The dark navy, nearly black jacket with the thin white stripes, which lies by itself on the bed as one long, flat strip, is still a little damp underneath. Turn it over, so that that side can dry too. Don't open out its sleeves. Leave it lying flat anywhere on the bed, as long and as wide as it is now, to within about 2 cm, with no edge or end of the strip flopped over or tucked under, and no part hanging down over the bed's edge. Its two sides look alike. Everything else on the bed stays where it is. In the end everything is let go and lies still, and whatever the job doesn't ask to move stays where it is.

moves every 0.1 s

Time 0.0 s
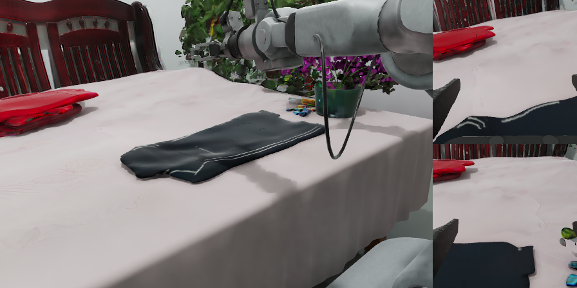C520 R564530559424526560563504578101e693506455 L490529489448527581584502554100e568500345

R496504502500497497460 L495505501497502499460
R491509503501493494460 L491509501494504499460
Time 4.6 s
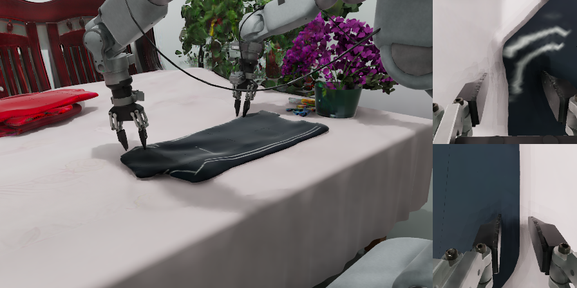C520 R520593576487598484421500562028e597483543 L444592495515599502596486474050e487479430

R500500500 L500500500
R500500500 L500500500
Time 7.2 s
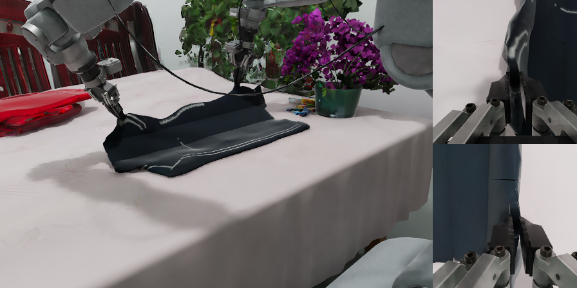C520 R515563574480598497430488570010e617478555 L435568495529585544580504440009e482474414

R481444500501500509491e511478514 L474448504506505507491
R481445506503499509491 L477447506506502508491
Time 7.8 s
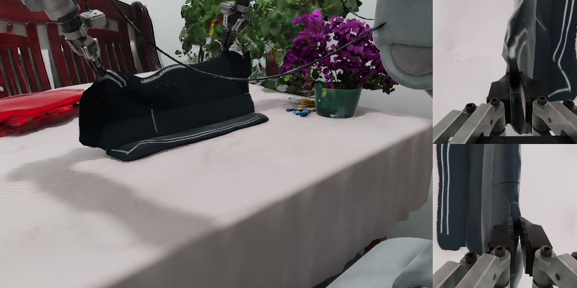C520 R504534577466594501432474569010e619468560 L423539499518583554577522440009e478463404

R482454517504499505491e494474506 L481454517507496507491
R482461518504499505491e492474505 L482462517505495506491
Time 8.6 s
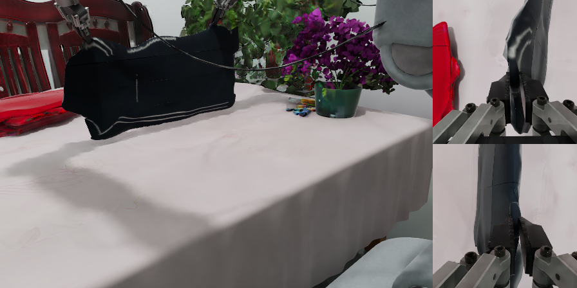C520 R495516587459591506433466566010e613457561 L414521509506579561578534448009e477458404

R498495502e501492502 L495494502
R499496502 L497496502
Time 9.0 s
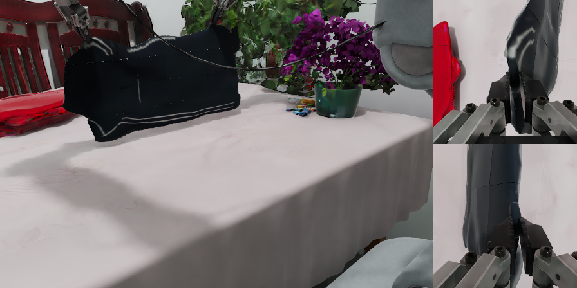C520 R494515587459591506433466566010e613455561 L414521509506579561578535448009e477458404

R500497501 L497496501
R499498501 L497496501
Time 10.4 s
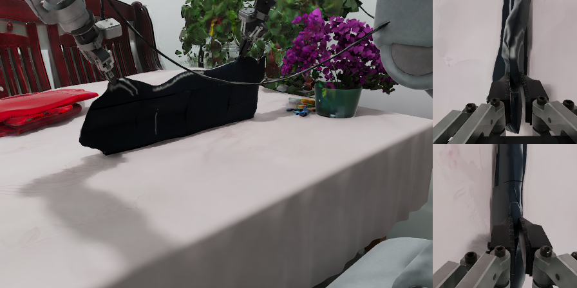C520 R519542561462592505435469570010e639472561 L437547485516580558571531437009e484462379

R543550454496501497491 L542552452493509498491
R545550454496502497491 L542553452493509498491e511507480
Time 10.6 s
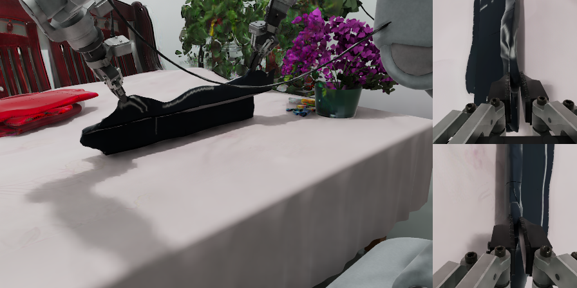C520 R527551553463593503435471570009e646479557 L445556476521582553567528431009e486463375

R544549455497503498491e535596432 L541551454494509498491e511507482
R545549452496505497491e535590425 L539548455494510500491
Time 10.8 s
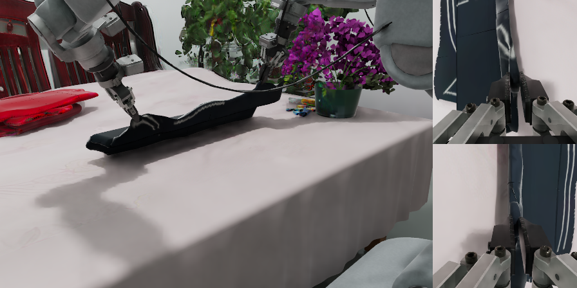C520 R534560546464593504435472571009e653494547 L453566469525583550562526426009e488464372

R543548451494507499491e538565431 L535544456493510501491
R543547454494505499491 L536542459493510501491
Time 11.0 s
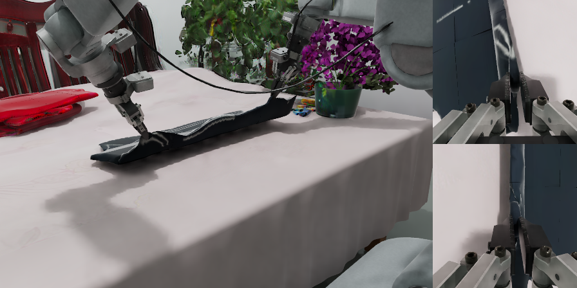C520 R542569537465593502438475574009e660506534 L459574461527585544556524421009e489465369

R532535465497503499491 L529534466494509502491
R528529470498502499491e526515466 L526528471495508502491
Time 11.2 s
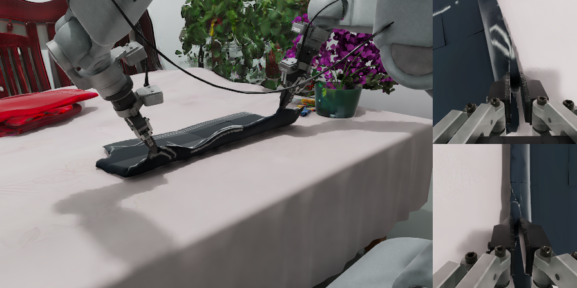C520 R548575531465594502440476576009e666509528 L464580456528587540551522417009e489465368

R520521477 L518520478496505502491
R516517482498501499491 L514516482496503501491
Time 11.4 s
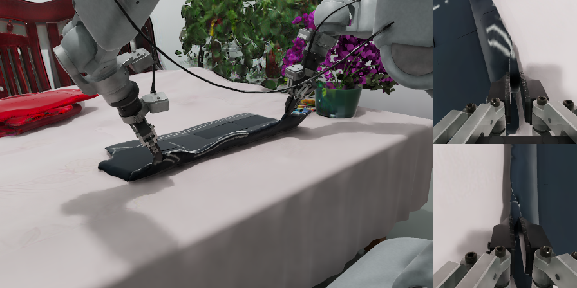C520 R551579527464593501440476577009e669511523 L467582454528588538548522415009e490464367

R509509490e506507484 L509511487497502501491
R506505494e503506488 L505507490
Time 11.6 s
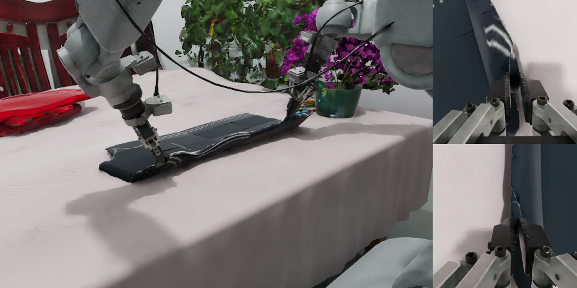C520 R552580527465594502441476577009e670512521 L468583453527588538546522414009e490464367

R503503495 L503505491
R503503495 L503505491
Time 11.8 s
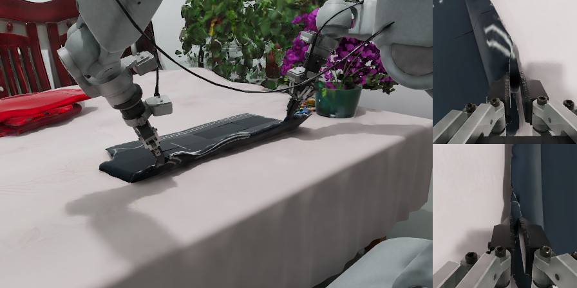C520 R552580527465594501441476577009e670512520 L468583453527589538546522414009e490464367

R503503495 L503505491
R503503496 L502504492
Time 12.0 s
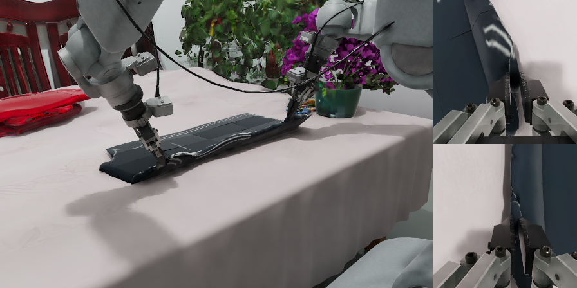C520 R552580526465594501441477577009e670512520 L469584452527589537546522414009e490464366

R502502497 L501503495
R502501498 L500502496
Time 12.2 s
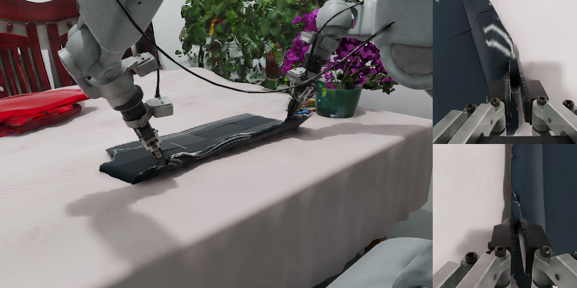C520 R552580526465594501441477577009e670512520 L469584452527589537546521414009e490464366

R502501499 L500502496
L500502497
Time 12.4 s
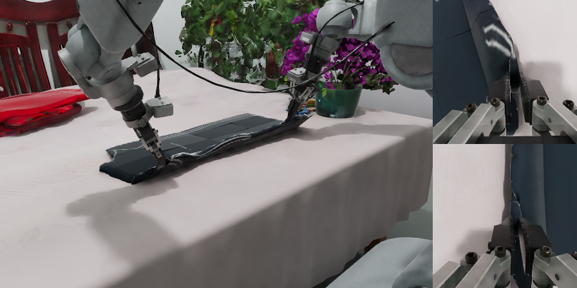C520 R553580526465594501440477577009e670512520 L469584452528589537546521414009e490464366

L500502497
L500501497
R505501495499500501521 L504502491498500502521
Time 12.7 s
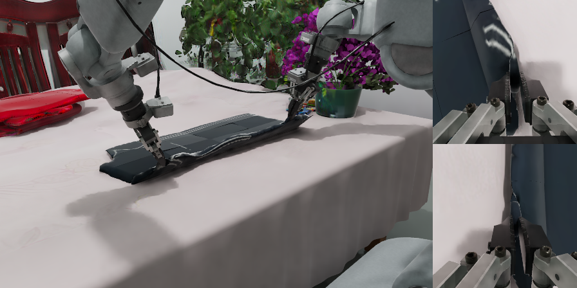C520 R553581525465594500440478577010e671512519 L469584451527589536546521414010e490464366

R509501491498500502522 L508504486496500504521
R510497490498500502536 L511499487496500506536
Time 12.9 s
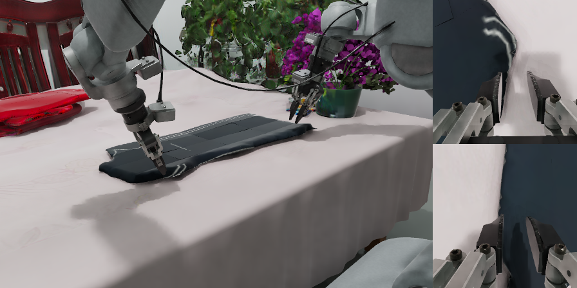C520 R556581523465594499441479577029e674512517 L469586446523592532546518413029e491461363

R507491491498500503524e511506478 L514490498499500507524
R502478495498500504532e508506480 L511476502498500509532
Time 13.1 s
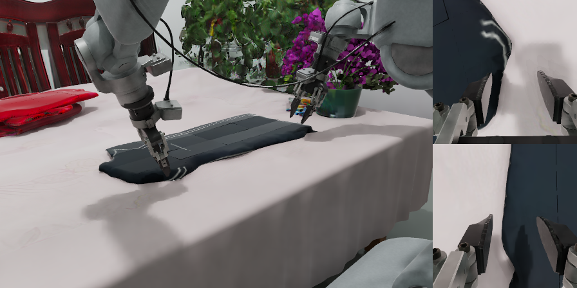C520 R558579521463593497440479577048e676512515 L470584444516594529546519413048e492457360

R499468496497500505522 L509467504497500511522
R494452502498500506532 L506451512498501513532
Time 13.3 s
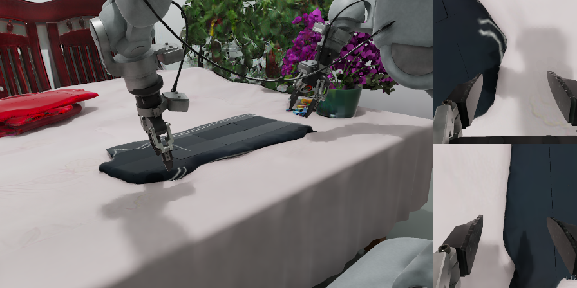C520 R558572520461592495441479578066e677512514 L471578442508597525546519413066e494452357

R495445504499500505522 L504442515498501513522
R493444505500500505530e497496511 L503442515498501511530
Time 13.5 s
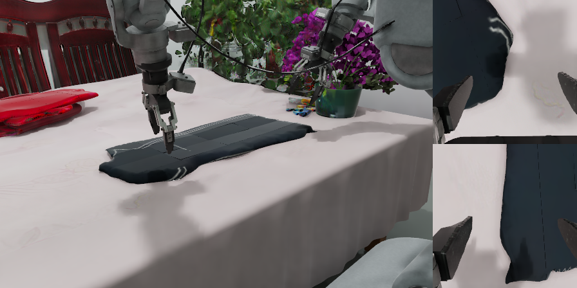C520 R558562520459591493441479578083e678511516 L471567443499598521544520413084e496446353

R494448504500500505520e496496512 L505448514498502510520
R495462503500500504513 L504461511500502507512
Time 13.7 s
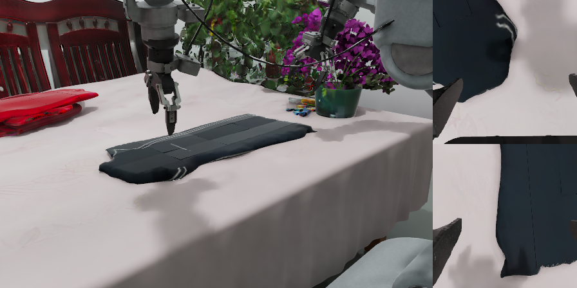C520 R557554521457590493442479579098e677510517 L471559444492598519543520412098e497443352

R495472504500500503500 L504471511501502505500
R496485502 L502484507
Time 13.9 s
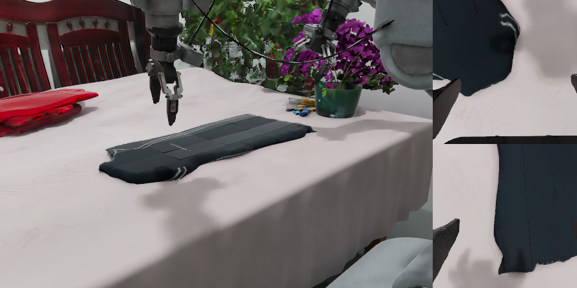C520 R557550521456590492442478579099e676510518 L471555444489598518542521412099e498442351

R495492502 L503492509
R497497501 L502496506
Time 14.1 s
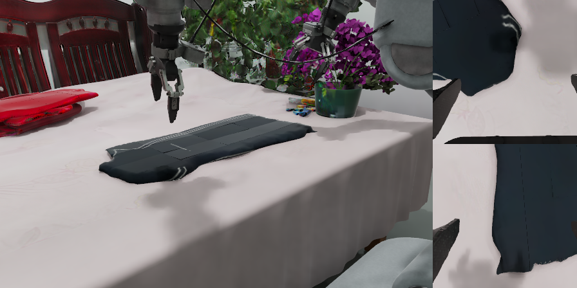C520 R557549521456589492442478579099e676511518 L471554445489598518541521411099e498441351

R497497501 L501496506
R497497501 L501497506
R497497501 L501497506
R498498501 L502497505
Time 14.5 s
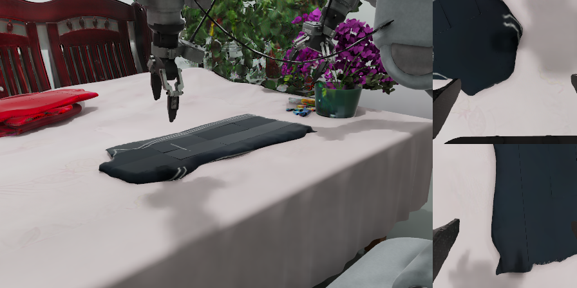C520 R557549521455589493442478579099e676511518 L471553445489598519541522411099e498441350

R499498501 L502498504
L501499503
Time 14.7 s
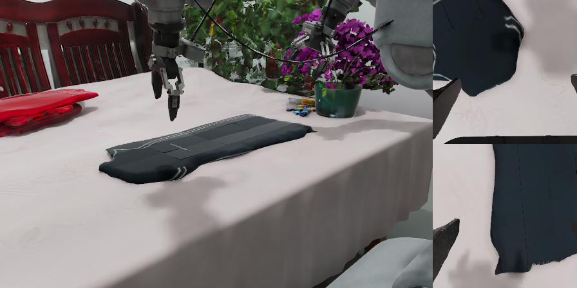C520 R556548521455589493443478579099e676511518 L471553446489598519541522411099e498441350

hold
hold
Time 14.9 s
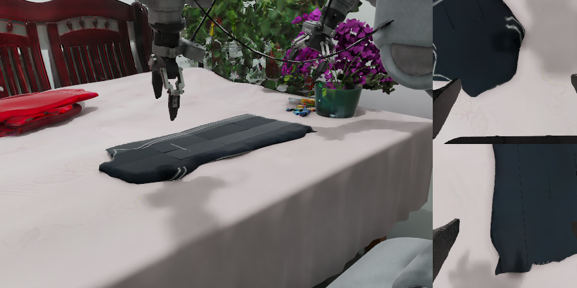C520 R556548521455589493443478579099e676511518 L472553446489597519541522411099e498441351

hold
hold
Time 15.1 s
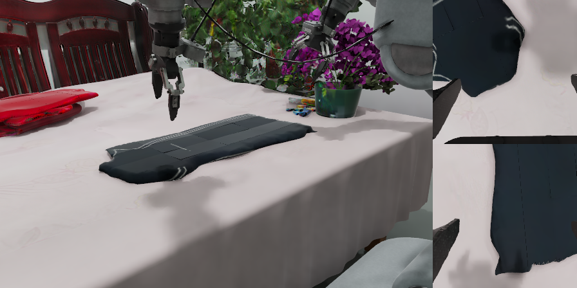C520 R556548521455589493443478579099e676511518 L472553446489597520541522411099e498441351

hold
hold
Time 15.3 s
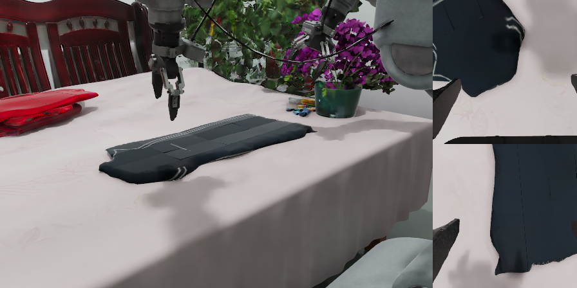C520 R556548521455589493443478579099e676511518 L472553446489597520541522411099e498442351

hold
hold
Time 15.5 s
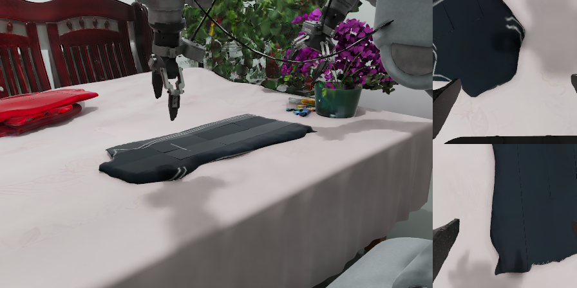C520 R556548521455589493443478579099e676511518 L472553446489597520541522411099e498442351

hold
hold
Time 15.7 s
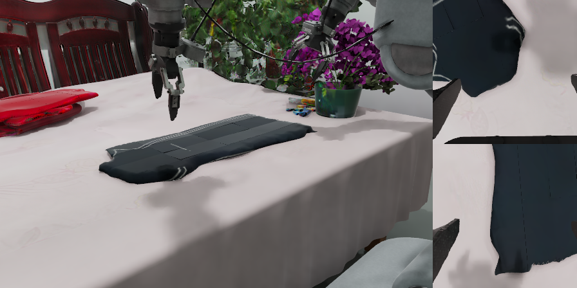C520 R556548521455589493443477579099e676511518 L472553446489597520541522411099e498442351

hold
hold
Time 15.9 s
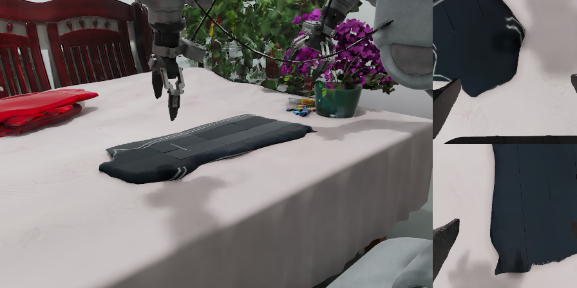C520 R556548521455589493443477579099e676511518 L472553446489597520541522411099e498442351

done
